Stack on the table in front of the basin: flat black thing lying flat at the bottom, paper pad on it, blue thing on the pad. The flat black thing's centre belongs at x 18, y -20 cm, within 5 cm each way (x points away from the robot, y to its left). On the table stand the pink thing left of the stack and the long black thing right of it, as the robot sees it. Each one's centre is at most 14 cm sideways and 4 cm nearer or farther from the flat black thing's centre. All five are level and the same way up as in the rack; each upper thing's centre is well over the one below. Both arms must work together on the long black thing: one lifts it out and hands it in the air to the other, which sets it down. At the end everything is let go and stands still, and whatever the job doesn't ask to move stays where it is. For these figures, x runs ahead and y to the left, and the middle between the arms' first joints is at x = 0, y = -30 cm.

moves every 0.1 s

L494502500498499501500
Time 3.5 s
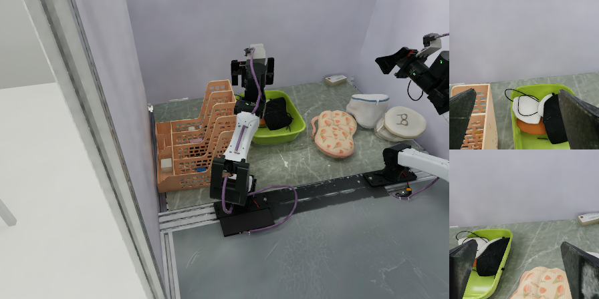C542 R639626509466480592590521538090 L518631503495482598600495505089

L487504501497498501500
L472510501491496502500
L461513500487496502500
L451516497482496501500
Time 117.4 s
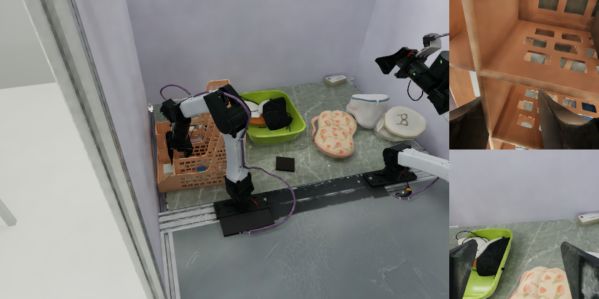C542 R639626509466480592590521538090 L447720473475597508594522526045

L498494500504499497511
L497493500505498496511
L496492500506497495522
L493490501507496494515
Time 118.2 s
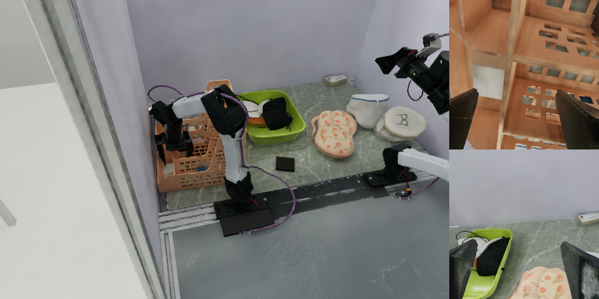C542 R639626509466480592590521538090 L446719472486598515593508535086

L497497503504499496505
L495499502503500498500
L492499502
L491499503
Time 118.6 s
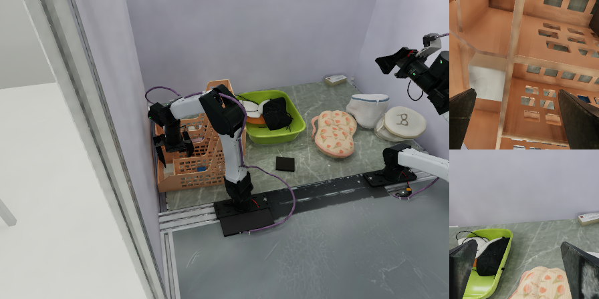C542 R639626509466480592590521538090 L446720472489598516593504536089

L490498503
L490497504
L490496504503501502500
L491495505503501502500
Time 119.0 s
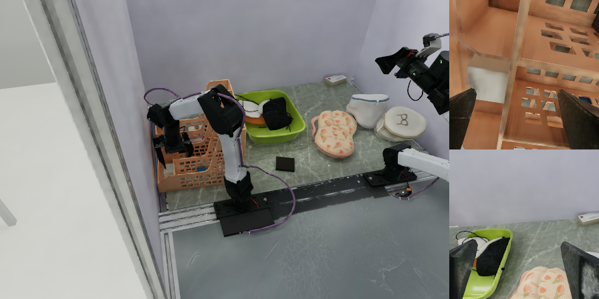C542 R639626509466480592590521538090 L446721471490598516593503537089

L491494505503501502500
L491495505503501502500
L491495505503501502500
L492496504502502502500
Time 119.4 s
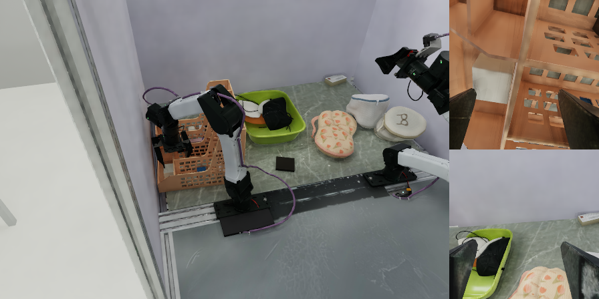C542 R639626509466480592590521538090 L445720472490598518593503537089

L495497503
L497499502
L498500501
hold
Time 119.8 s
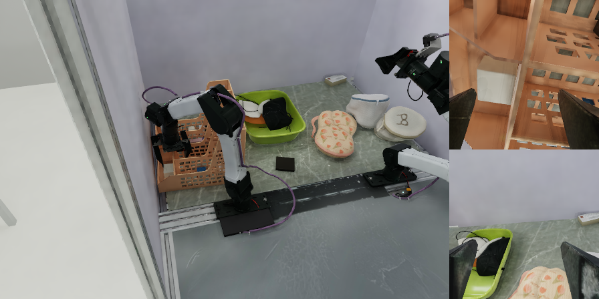C542 R639626509466480592590521538090 L444719472489598518593504535089

hold
hold
hold
L498500500501500503500
L496501500502501505500
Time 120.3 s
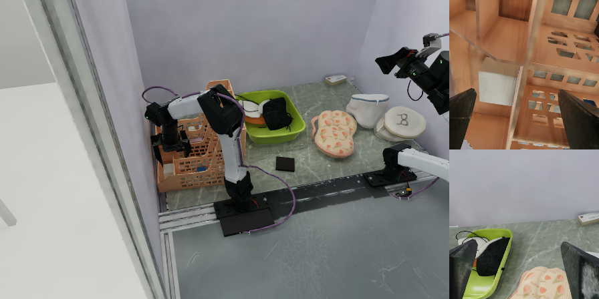C542 R639626509466480592590521538090 L443719473488597519594505535089

L496502500502501504500
L498503498
L500503497
L502505497
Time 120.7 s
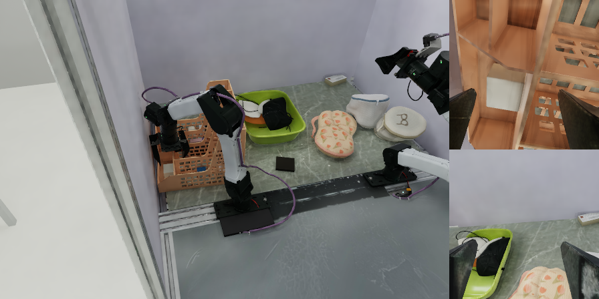C542 R639626509466480592590521538090 L441719474485597521594507534089

L504506496
L505508496
L506509495
L506510495
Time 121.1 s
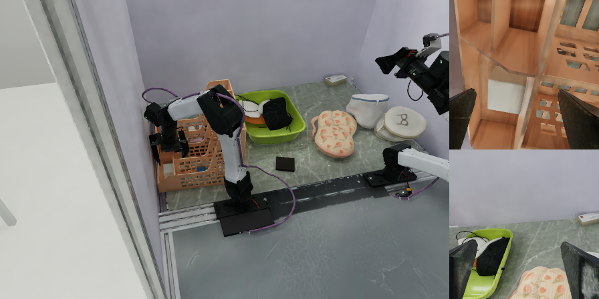C542 R639626509466480592590521538090 L441720474484596522594508534089

L508511497
L509511498499501499500
L510512498
L510512498
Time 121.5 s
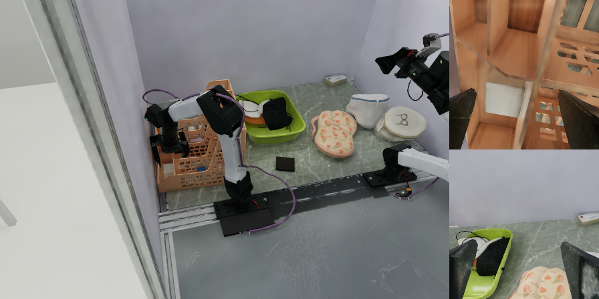C542 R639626509466480592590521538090 L441722474484596522594508534089

L509511498
L508510497498500499500
L508509497
L510508497
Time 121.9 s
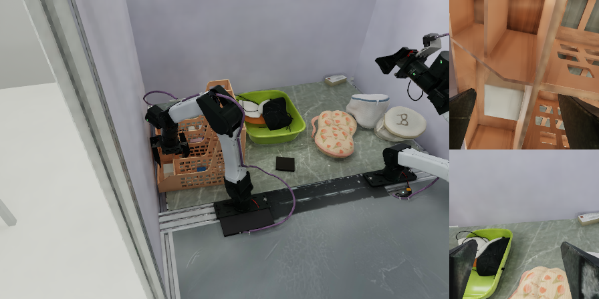C542 R639626509466480592590521538090 L441723474483596522594508534089

L510508497497500498500
L510508497497500498500
L510507497497500498500
L510507497497500499500
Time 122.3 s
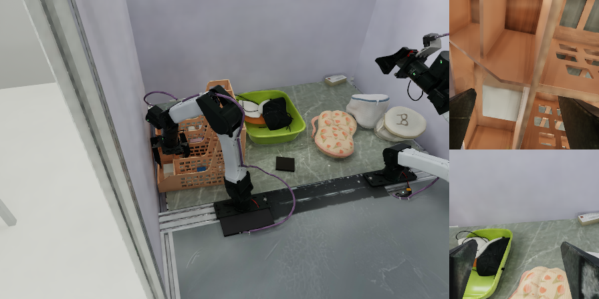C542 R639626509466480592590521538090 L442723474484596522594508534089

L508506497
L505504497
hold
hold
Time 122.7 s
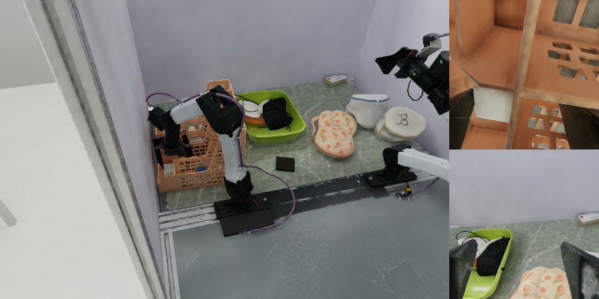C542 R639626509466480592590521538090 L443725473485597520594508533089

hold
hold
hold
L501499500
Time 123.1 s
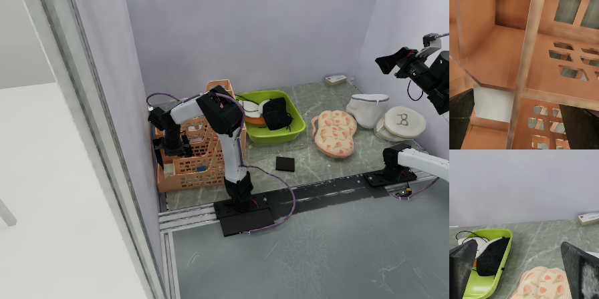C542 R639626509466480592590521538090 L443725473484597519594508534089

L502499501
L503498501
L505498501
L505497501
L505496501
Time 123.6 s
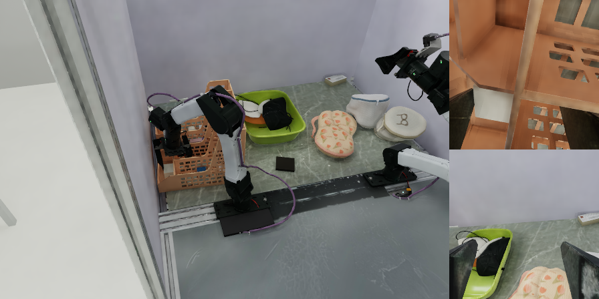C542 R639626509466480592590521538090 L443725473484597519594509534089

L504495501
L505494501
L505493501
L504491501
L504491501
L504490501
L504488501
L503487502
L503486502
L503486502
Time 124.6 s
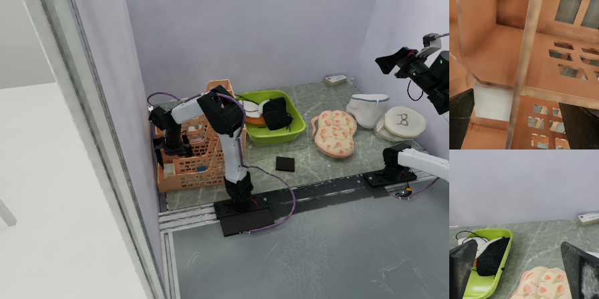C542 R639626509466480592590521538090 L443725473483597519593510534089

L503486502
L503485502
L503484502
L503484502
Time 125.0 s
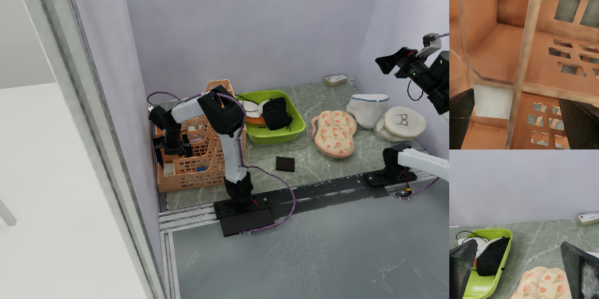C542 R639626509466480592590521538090 L444724473483597519593510534089

L503484502
L504485502
L504485502
L504485503
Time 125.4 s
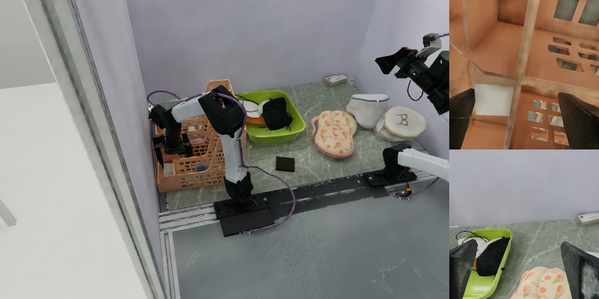C542 R639626509466480592590521538090 L444723473483597519593510534089

L504485503
L505486503
L505486503
L505487503
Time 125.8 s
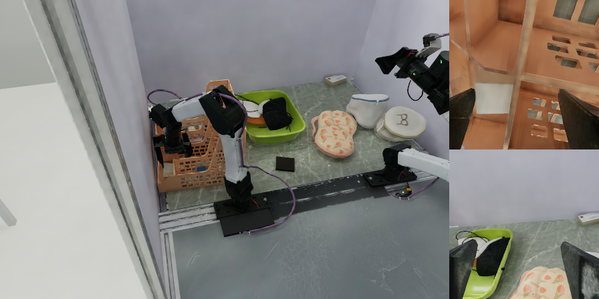C542 R639626509466480592590521538090 L444722473482597519593510534089

L505488503
L504489503502501498500
L504489503502501498500
L504490503
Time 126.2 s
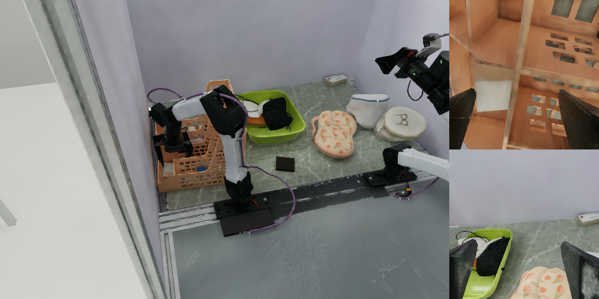C542 R639626509466480592590521538090 L444720473483597519594510534089

L503493503
L502497502
L500500502
L498501502
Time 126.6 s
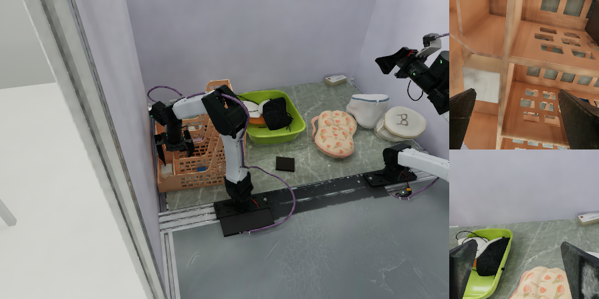C542 R639626509466480592590521538090 L446719473486597520594506534089

L495501502
L495501501
L495500501
L495500501
L495500501
L495501501
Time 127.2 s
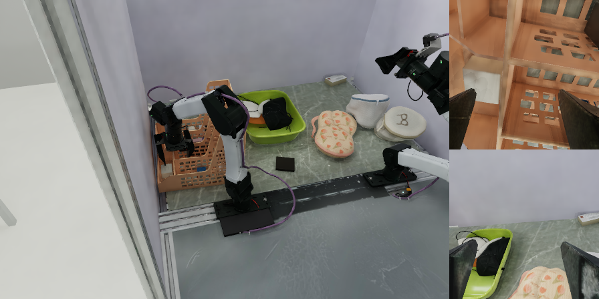C542 R639626509466480592590521538090 L446719474486597521594507533089

L496501500
L497501499
L498501499
L499501498
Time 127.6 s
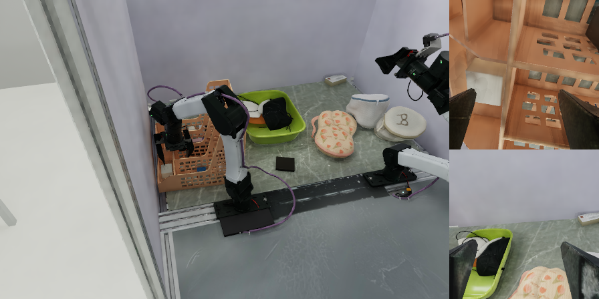C542 R639626509466480592590521538090 L445719474485597521594507534089

L499501498
L500501498
hold
L497502497
